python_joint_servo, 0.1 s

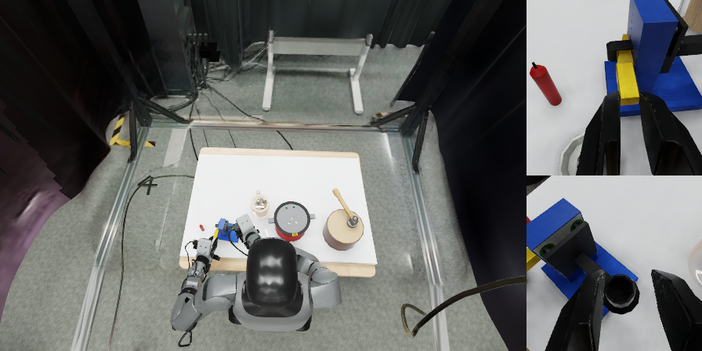R joints -40 4 60 19 53 26 -40, 286 126 107, 65 48 -59, 56 -83 -5, 34. L joints 19 43 -15 11 -35 -21 -11, 240 230 77, 89 -26 -37, -27 -96 1, 14. Camera -124 22 1224, 50 1 -87, 2 -100 0
right.servo_j([-0.690, 0.062, 1.052, 0.323, 0.933, 0.459, -0.702])
right.gripper.move(0.034)
left.servo_j([0.328, 0.750, -0.267, 0.197, -0.604, -0.358, -0.199])
left.gripper.move(0.014)

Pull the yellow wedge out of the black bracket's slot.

right.servo_j([-0.689, 0.051, 1.056, 0.311, 0.946, 0.485, -0.701])
left.servo_j([0.332, 0.747, -0.264, 0.219, -0.606, -0.374, -0.211])
left.gripper.move(0.000)
